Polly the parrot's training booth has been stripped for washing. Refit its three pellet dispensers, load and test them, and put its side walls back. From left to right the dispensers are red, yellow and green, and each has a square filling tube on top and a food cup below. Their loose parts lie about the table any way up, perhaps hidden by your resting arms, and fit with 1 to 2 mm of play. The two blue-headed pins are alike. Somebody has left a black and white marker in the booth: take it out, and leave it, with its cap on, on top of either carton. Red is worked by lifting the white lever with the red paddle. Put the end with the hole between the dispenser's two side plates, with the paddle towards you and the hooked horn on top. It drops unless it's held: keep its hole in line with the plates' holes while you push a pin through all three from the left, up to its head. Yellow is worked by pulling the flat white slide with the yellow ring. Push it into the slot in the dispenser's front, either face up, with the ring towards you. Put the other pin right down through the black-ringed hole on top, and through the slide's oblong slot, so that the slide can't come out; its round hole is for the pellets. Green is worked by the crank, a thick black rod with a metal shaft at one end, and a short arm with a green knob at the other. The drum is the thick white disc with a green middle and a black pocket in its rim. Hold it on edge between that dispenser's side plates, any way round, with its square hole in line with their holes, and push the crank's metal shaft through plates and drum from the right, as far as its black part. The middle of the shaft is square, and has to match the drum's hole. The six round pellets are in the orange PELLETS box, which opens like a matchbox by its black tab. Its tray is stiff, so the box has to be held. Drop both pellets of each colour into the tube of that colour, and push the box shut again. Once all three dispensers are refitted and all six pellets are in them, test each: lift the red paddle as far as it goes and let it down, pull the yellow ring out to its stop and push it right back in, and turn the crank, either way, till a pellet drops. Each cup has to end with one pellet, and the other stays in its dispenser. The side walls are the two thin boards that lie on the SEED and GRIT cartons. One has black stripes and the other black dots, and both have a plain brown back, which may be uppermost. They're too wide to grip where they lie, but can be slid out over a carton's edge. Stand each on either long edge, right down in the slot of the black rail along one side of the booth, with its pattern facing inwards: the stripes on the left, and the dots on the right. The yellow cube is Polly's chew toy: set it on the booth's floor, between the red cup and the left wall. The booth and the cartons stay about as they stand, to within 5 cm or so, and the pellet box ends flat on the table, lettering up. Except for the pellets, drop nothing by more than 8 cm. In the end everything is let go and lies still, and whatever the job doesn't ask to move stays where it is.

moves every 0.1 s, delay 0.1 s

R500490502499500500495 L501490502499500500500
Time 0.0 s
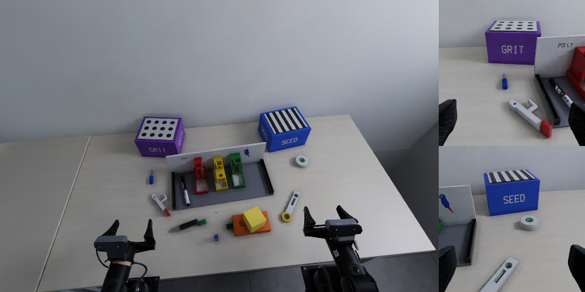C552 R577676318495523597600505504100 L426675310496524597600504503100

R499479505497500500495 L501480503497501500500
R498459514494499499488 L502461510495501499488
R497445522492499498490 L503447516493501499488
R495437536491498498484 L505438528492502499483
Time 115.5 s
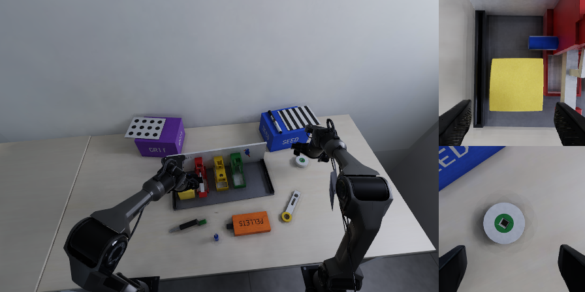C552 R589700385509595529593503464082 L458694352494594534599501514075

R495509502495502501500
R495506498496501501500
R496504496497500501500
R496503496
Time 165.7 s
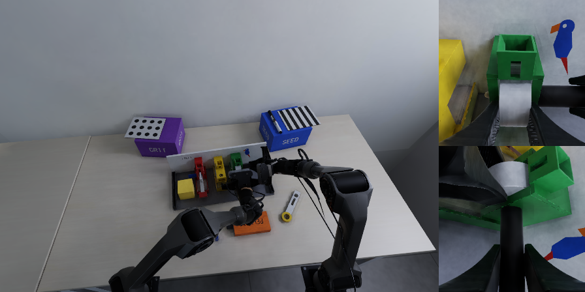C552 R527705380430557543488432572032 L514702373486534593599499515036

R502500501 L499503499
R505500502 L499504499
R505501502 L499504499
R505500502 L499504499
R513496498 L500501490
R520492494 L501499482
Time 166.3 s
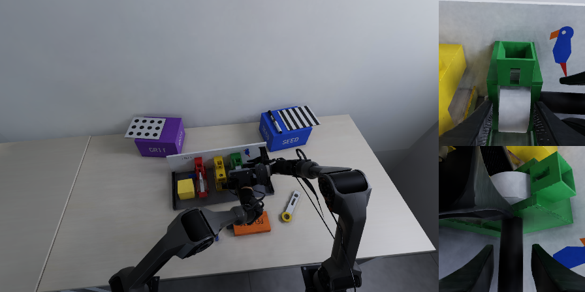C552 R526705380429557542488432572034 L514701373486533593599499516038

R518492494 L500499483
R521490492 L500501481
R520490491 L499502481
R520491490 L498503481
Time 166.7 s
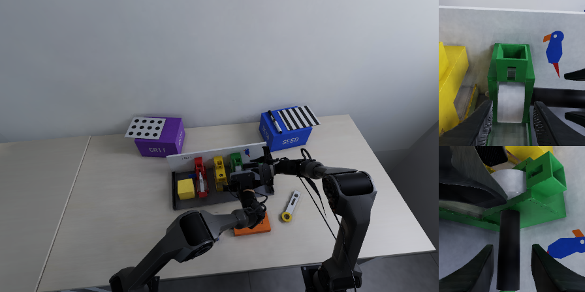C552 R530702378429557542488431572034 L515698368486533593599499515038

R519492491 L498503483
R517493492 L498503486
R513496494 L497505490
R512496494 L497505491
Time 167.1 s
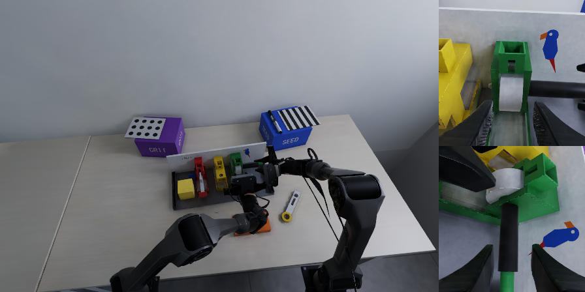C552 R533700376429556542488431572034 L516697364486533593599498515038

R513496494 L497505490
R514495493 L497505489
R515495493 L498505489
R513496495 L498506491
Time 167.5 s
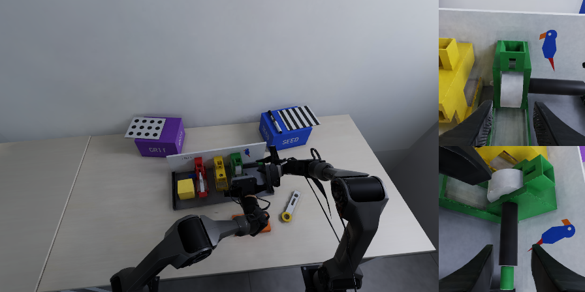C552 R535698375429556542488431572034 L516696362486533593599499515038

R510498496 L497506494
R508499497 L496507496
R508500497 L496507496
R508500497 L496507496
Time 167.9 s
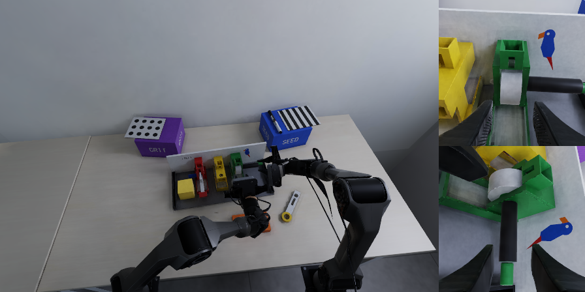C552 R535698375429556542488431572034 L516696361486533593599499515038

R508500497 L497507497
R508500497 L497507497
R508500497 L497507497
R506500498 L497507497
R504500499 L497507497
L497507497
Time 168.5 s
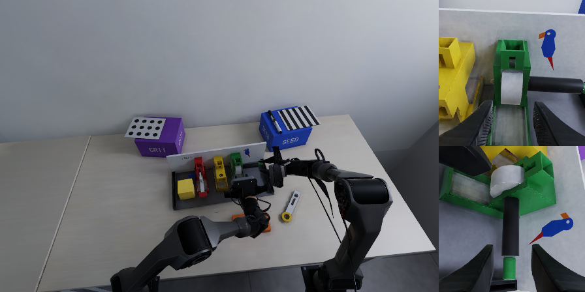C552 R537698374430557543488432572034 L516696361486533593599499516038

L497507497
L499505498
L500503499
L500503499
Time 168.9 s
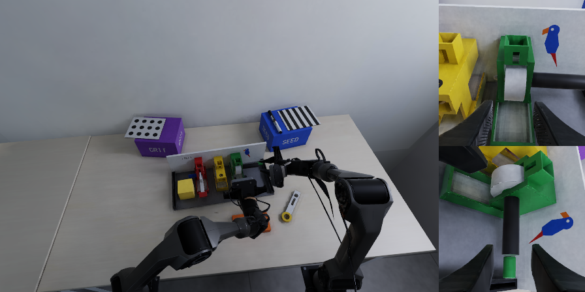C552 R538698374430557543488431572034 L515697360485534593599500516038

L500502499
L500502499
L500502499
L500502499
L500502499
L500502499
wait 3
L495492501499504500500
L490484501498508499500
R499498501498505501500 L480474497496514499500
R498496502495509502500 L473467495496518498500
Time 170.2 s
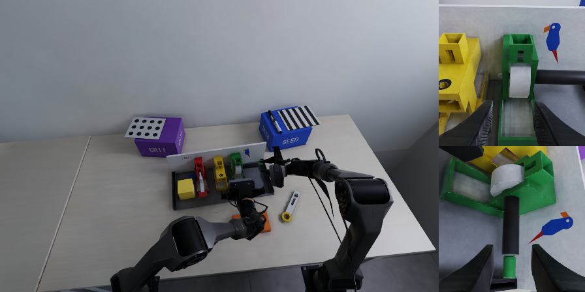C552 R538698374430557543489432572034 L512694358492537593600500509038

R498494502490519503505 L478470482494525498500
R497493503487527505505 L488477470492531499500
R498492500485533507505 L511487461491534499500
R501492498484536509500 L528495458491534499500
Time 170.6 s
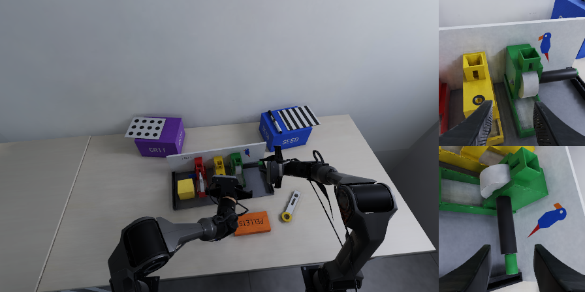C552 R537695374439560552510441580039 L506685350520544587598497480038

R505493493483537511505 L535501455492533500500
R507494490484538512500 L534503451492532502500
R509497488484538513506 L529505446492531504500
R510500487485537513500 L524506444492530505500
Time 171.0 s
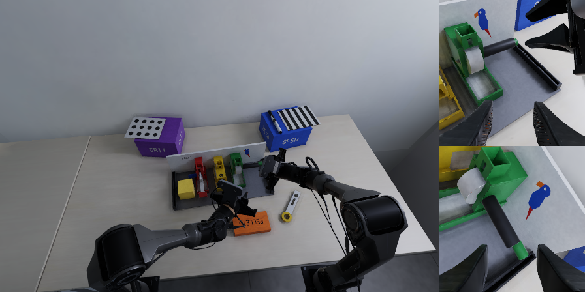C552 R539693370455565562548459577046 L518686336548552571585494448038

R512502484485537513505 L517508443492529506500
R514504481485537513500 L511509442492528507500
R515506476485538513505 L503507449493526508496
R516507472485538513500 L496504457493524508500
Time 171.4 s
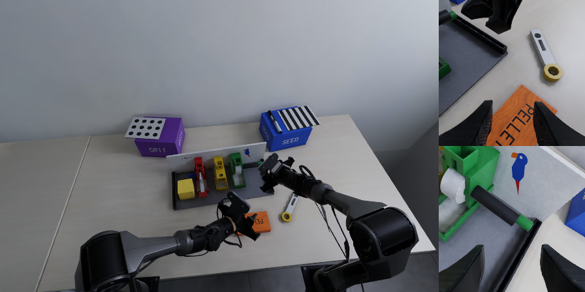C552 R543694364472570566580479556052 L523689317563562548565492425037

R516509467485538513500 L488504464493522510500
R517510464486537512500 L481506468494520511500
R517512460485537511506 L472509473495518514500
R516515458484538510506 L467511476495518515500
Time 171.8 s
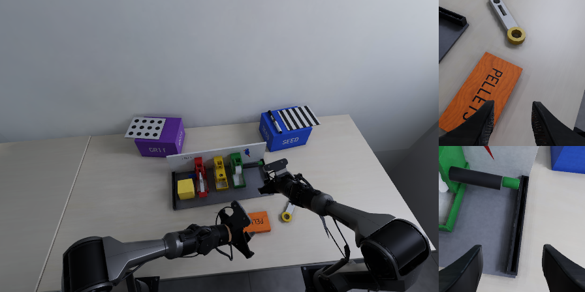C552 R548696352489578562598498520056 L519691305563572528547492412035

R516516453483538509506 L457507487495515518500
R515517450482538508500 L449503498495515521500
R515516446482536505500 L444500508497509522500
R514515445483535504500 L445497513498505521500
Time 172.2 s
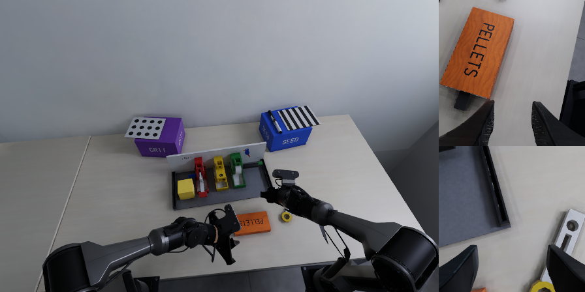C552 R552700337503587549597508478061 L504693301550586513534494406035

R512512450485529502500 L454495514500502517500
R511509457487524500500 L462495513500500513500
R508505469491516499505 L474496510500499509500
R506503478493510498505 L483496508501499506500
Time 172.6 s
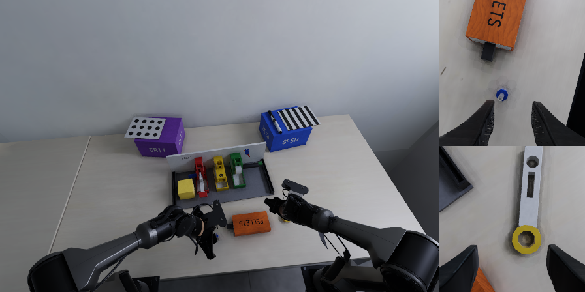C552 R555703324513593534587506450064 L491693304535593511534499406035

R504502487496505498500 L492496505501500503500
R503502492497502498500 L497495504
R502501494498501498500 L499496504
R502501495 L500496504
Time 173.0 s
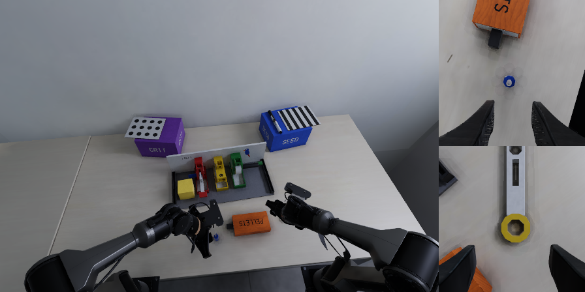C552 R556703322515594532584505447066 L489693304532594511534500406035

R502501495 L500496504
R502501495498500498500 L500496504
R502501495498500498500 L500496504
R503501495498500498500 L501496503
R503501496498500498500 L501496503
R503501496498500498500 L501496503
R502501496498500498500 L500496503
R502501496498500498500 L500496503
R502501496498500498500 L501496503
R504511499498500498500 L504506505501499500500
R506521502498500498500 L507516506501497500500
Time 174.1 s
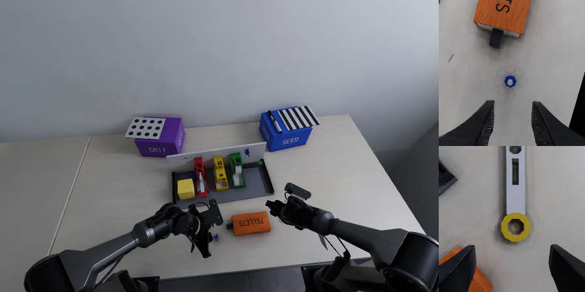C552 R556703321515594532584505446066 L488693305532594512534500406035

R507529504498499498500 L510524508501495500500
R507529506 L509527506500496500500
R506524506 L508523505500497500500
R506520505 L507519504
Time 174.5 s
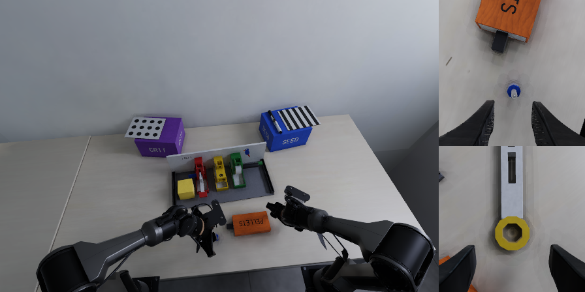C552 R557712323514594531584505447066 L491701307532594514538501408035

R506517504498499497500 L507516503
R505514502498500497500 L506514502
R505513502 L505512502
R505512501 L504511502
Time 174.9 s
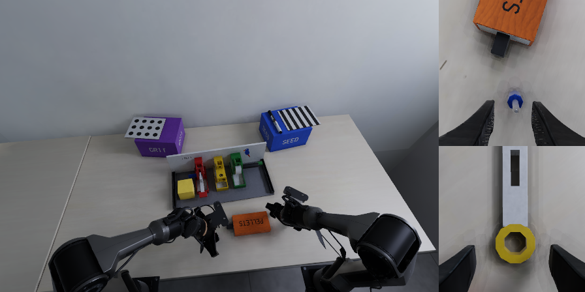C552 R558716325514594531584505446066 L493705308532594514540500408035

R505512501 L503510501
R505509500 L503508501
R505508500 L502508501
R505508500 L502508501
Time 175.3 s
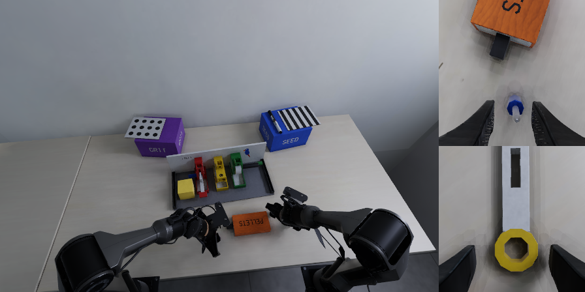C552 R558718325514594531584505446066 L493707308532594514540500408035

R505507499498499498500 L502506500
R504505498498499498500 L501504500
R504504498498499497500 L501503500
R504504498498499497500 L500503500
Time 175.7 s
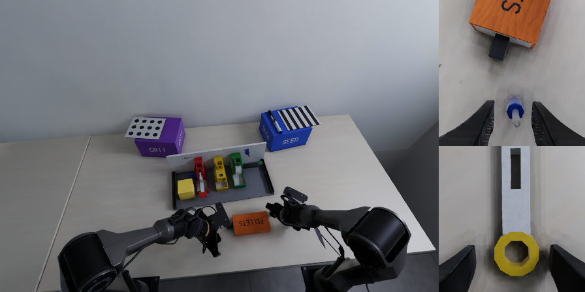C552 R558719326514594531584505446066 L494708308532594514540500408035

R504504498499499497500 L500503500
R504503498499499497500 L500503500
R504503497498499497500 L501503500
R503503497498499497500 L501503500
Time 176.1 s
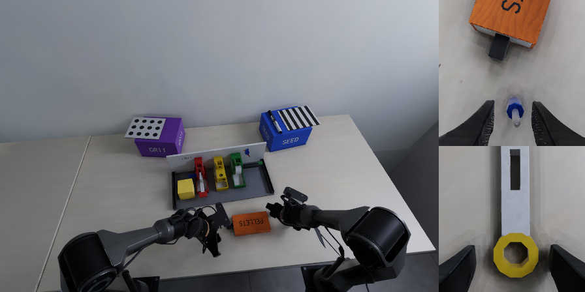C552 R558719326514594531584505446066 L494708308532594514540500408035

R503503497498499497500 L501502500
R503503497498499498500
R503503497498499498500
R503503497498499497500
R503503497498500497500
R503503497498500497500
R504503497498500497500
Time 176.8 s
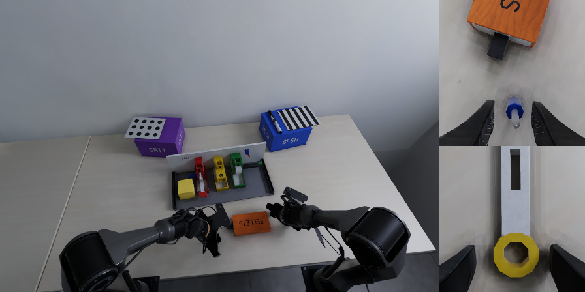C552 R558719326514594531584505446066 L494708308532594514540500408035

R504503497498499497500
R504503498498499497500
R503503497498499497500
R503503497498499497500
R503503497498500498500
R504503497498500497500
R503503497498500497500
R503503497498499498500
R503503497498499497500
R503503497498499497500
R503503497498500497500
R504503497498500497500
R504503497498500497500
R504503497498499497500
R503503497498499497500
R503503497498499497500
R503503497498499497500
R504503497498499497500
R504503497498500497500
R504503497498500497460 L500500500500499500465
R503503497498499497460 L499500500500499500465
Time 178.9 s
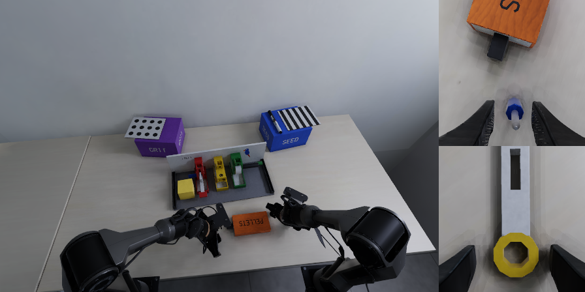C552 R558719326514594531584505446051 L494708308532594514540500408019

R503503497498499497460 L499500500500499500481
R503503497498499497474 L499500501500499500495
R504503498498500497474 L499500501500499500495
R504503498498499497474 L499500500500499500495
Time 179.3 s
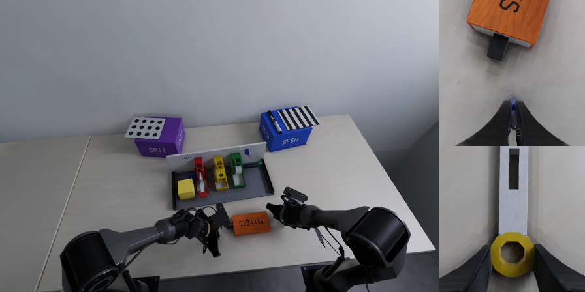C552 R558719326514594531584505446037 L494708308532594514540500408005

R503498497498499497490 L499495500
R503492497498499497490 L499490500
R503484498498500498490 L499482500
R502477499 L499475500
R501478500 L498477499
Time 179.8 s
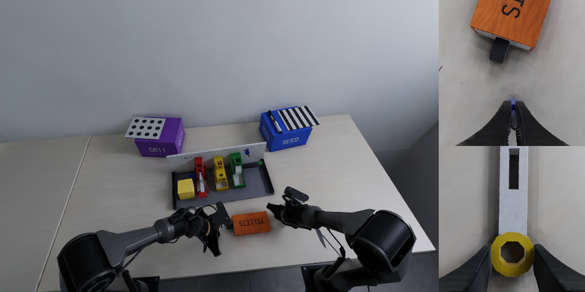C552 R559715325514594531584505447037 L495704308532594514540500408005

R502482500 L497481499
R502489500 L496489499
R502494501 L496494499
R501497501 L497496499
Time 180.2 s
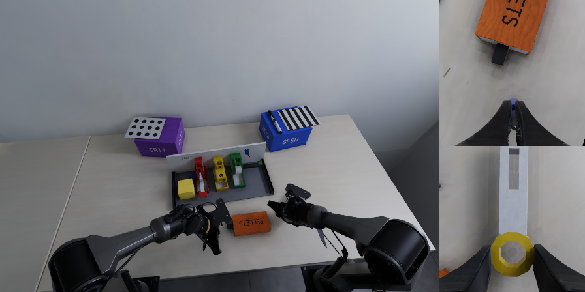C552 R559712325515594530584504447037 L495700308532594514540500408005

R501497501 L497497500
R501497501 L497497500
R501497501 L497497500
R501497501 L497497500
R501498501 L497497500
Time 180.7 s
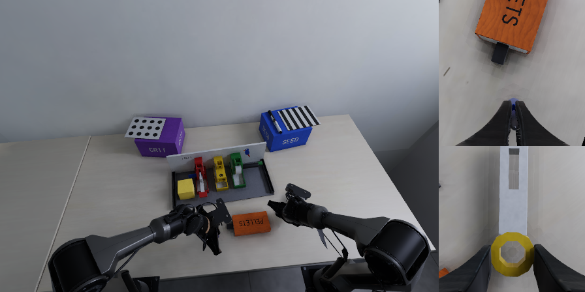C552 R559711325515594530584504447037 L494700308532594514540500408005

R500498501 L498498500
L498499500
hold
hold
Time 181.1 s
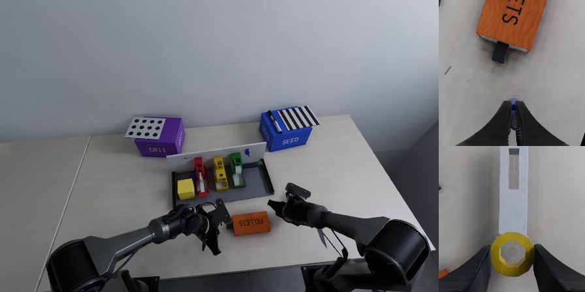C552 R559711325515594530584503446037 L494700308532594514540500408005

hold
hold
hold
hold
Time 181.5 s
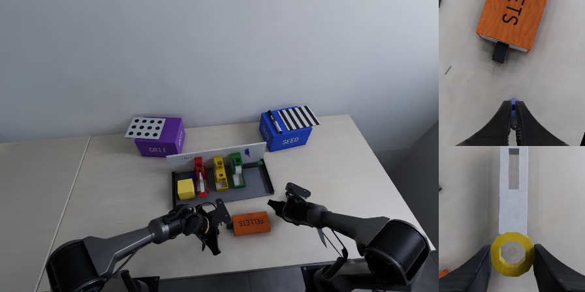C552 R559711325516594530584503446037 L494700308532594514540500408005

R490497502501495500490 L492496504501497499495
R479493504501490500490 L484492507502493498495
R459486504502482500490 L469486513505486496495
R444482502502476500490 L458483517506480495495
R430481498501472500490 L447478523508475494495
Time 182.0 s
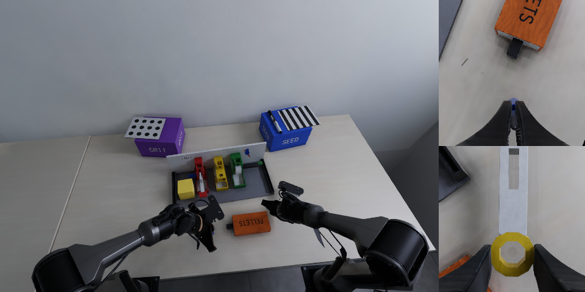C552 R548706327510593535592505461037 L486694311533592523552503414005

R424483495500471500490 L442475527510472492495
R420489493499471499490 L439473528511470492495
R420494491499473498490 L438473527510470492495
R428499487498476497490 L437472527510470491495
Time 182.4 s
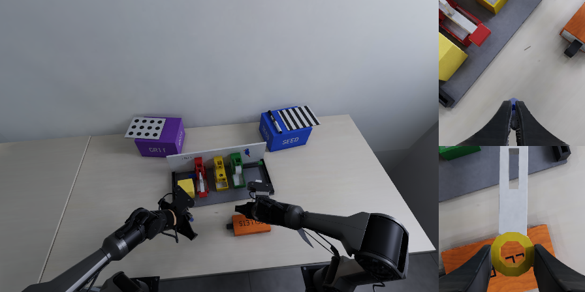C552 R522701325498593536600505493037 L465684321529584545578507437005

R436502484498479497490 L437472526510470491495
R455503492499485497490 L443475523509473492495
R469503501499490498490 L448477521508476492495
R484502511500495499490 L459481517507481494495
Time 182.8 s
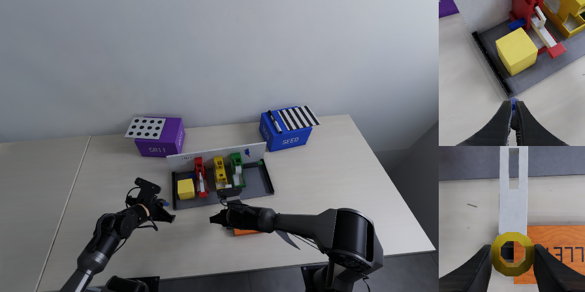C552 R504701321493594534599503513037 L443675329518576562595504468005

R492502516 L468482516507485495495
R498502513 L479485512505489496495
R500502508 L485488510504492497495
R500502503 L492492507504496498495
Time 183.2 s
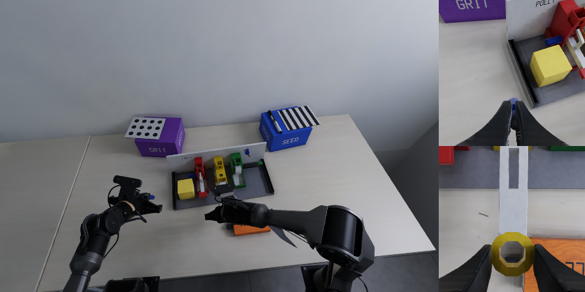C552 R502702325493594534599502515037 L434671332511572568598501483005

R500502502 L497495505503498499495
R499502502 L499496504
R499501502 L499497504
R500501502 L499497504
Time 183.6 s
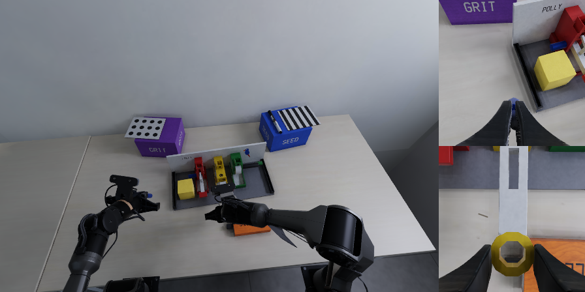C552 R502702325493594534599502515037 L433670332511572569599500484005

R500501502 L500497504
R500502502 L500497504
R500502502 L499497504
R500502502 L499497504
R500502502 L499497504
R500501502 L499497504
L499497504
L499497504
L499497504
L499497504
R500500502 L499497504
R500500504499499500490 L499497503
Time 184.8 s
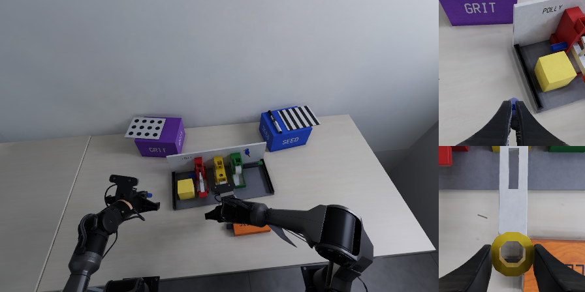C552 R502702325493594534599502515037 L433670333511571569599501484005

R500500505 L499498503
R499500505498499500490 L500498503
R499500505 L500498502
R499500506 L500498502
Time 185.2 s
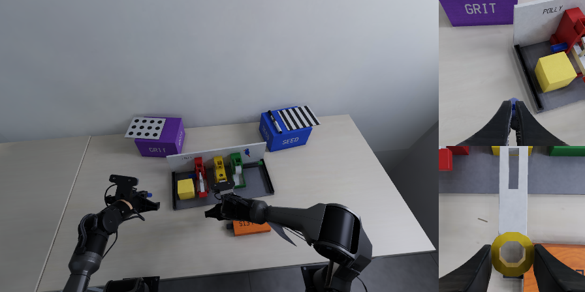C552 R502702327493594532599502516037 L433670333511571569599501484005

R500500506 L499498503
R500500506 L500498503
R500500505 L500498502
R500501505 L500498502
